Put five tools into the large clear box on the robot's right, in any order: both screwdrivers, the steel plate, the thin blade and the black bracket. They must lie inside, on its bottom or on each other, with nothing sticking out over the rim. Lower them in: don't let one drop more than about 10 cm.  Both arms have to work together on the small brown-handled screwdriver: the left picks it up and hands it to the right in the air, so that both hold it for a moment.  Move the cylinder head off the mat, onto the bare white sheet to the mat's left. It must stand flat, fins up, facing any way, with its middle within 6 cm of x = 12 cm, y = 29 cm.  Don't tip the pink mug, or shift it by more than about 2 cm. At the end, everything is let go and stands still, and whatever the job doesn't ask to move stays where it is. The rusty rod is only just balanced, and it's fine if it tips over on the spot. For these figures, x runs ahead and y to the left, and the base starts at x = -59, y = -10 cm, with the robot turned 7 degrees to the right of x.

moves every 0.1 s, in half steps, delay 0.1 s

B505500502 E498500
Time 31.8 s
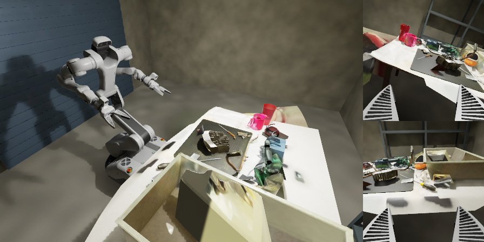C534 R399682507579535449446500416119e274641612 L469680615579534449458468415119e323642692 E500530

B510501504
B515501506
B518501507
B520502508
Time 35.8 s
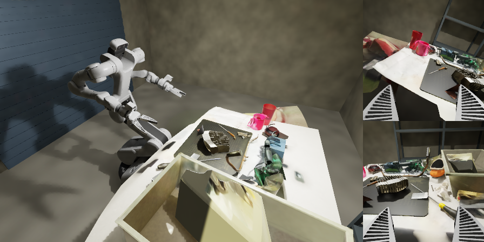C534 R454682491585535461458500409119e314641577 L507680608586534461471468410119e351642663 E500530

B521503507
B521503508
B521503508
B521503507
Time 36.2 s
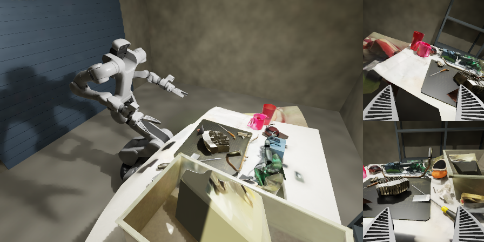C534 R459682490586535462460500408119e318641574 L510680608586534462473468409119e354642660 E500530

B521503507
B521503507
B521503507
B522503508
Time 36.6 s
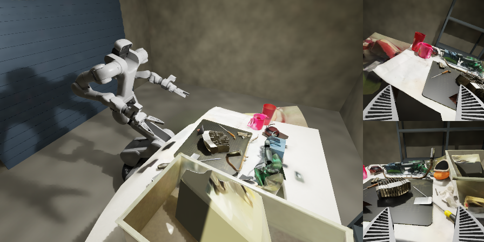C534 R465682489586535464461500408119e322641571 L514680607587534463474468409119e357642658 E500530

B522503508
B522503508
B521503507
B521503507
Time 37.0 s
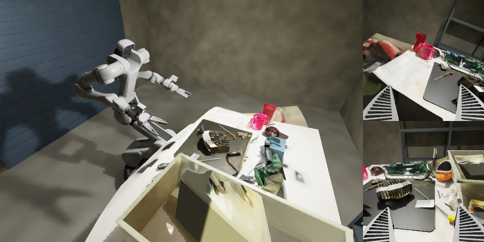C534 R471682488587535465463500407119e327641567 L518680607587534464475468409119e360642655 E500530

B521503507
B521503507
B521503508
B521503508
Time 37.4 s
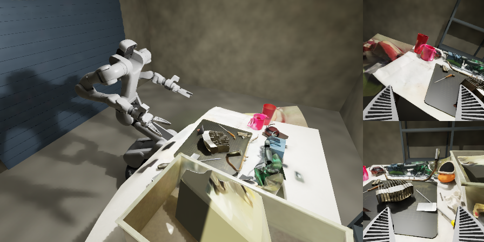C534 R476682487587535466464500407119e332641564 L522680607588534466477468408119e364642652 E500530

B521503508
B521503507
B521503507
B521503507
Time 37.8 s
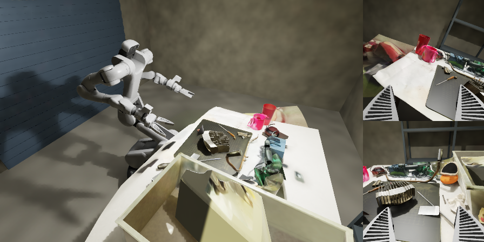C534 R482682486588535468465500406119e336641561 L526680607588534467478468408119e367642650 E500530

B521503507
B522503508
B522503508
B522503508
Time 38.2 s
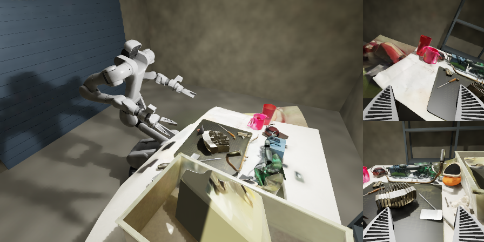C534 R488682485588535469467500406119e341641558 L530680607589534468479468408119e371642647 E500530

B522503507
B521503507
B521503507
B521503507
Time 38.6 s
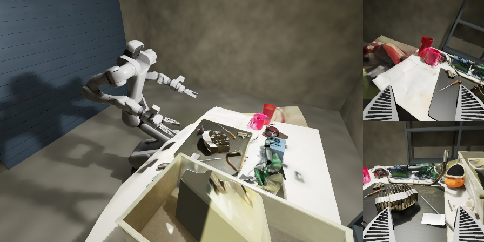C534 R494682485589535470468500405119e346641555 L535680607589534470481468407119e374642645 E500530

B521503508
B521503508
B521503508
B521503508
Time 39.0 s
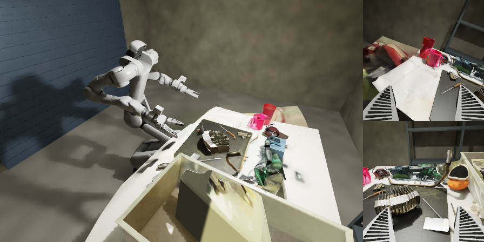C534 R500682484589535472470500405119e351641553 L538680607590534471482468407119e377642642 E500530

B521503507
B522503507
B522503507
B522503507
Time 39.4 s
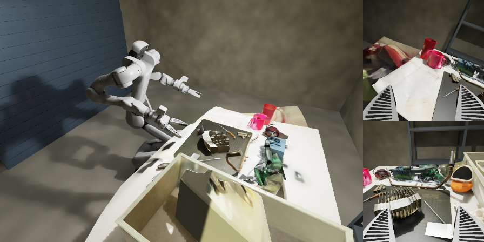C534 R506682484590535473471500404119e356641550 L543680607590534472484468407119e381642640 E500530

B521503508
B521503508
B521503508
B521503507
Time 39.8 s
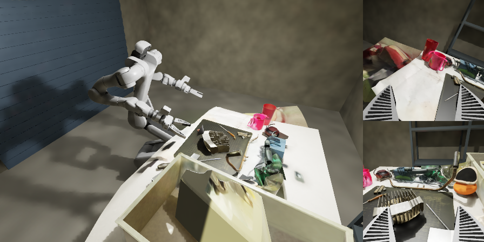C534 R513682483590535475473500404119e362641547 L547680607591534474485468407119e385642638 E500530

B521503507
B522503507
B522503507
B522503507
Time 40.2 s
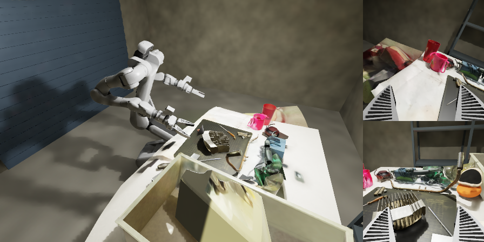C534 R519682483590535476474500403119e367641545 L551680607591534475487468406119e389642635 E500530

B522503508
B521503508
B521502508
B521502508
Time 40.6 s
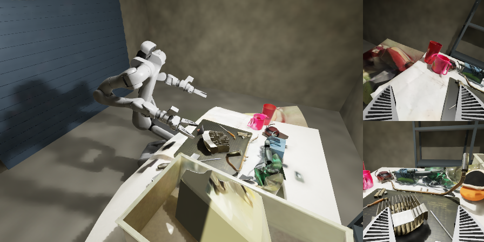C534 R524682483591535477476500403119e371641542 L555680608591534477488468406119e392642633 E500530

B521502507
B521503507
B521503507
B522503507
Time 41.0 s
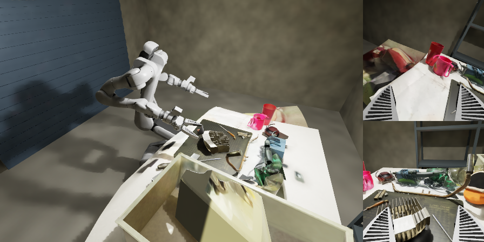C534 R530682483591535479477500403119e376641540 L559680608592534478489468406119e396642631 E500530

B522503508
B522503508
B522503508
B521503507
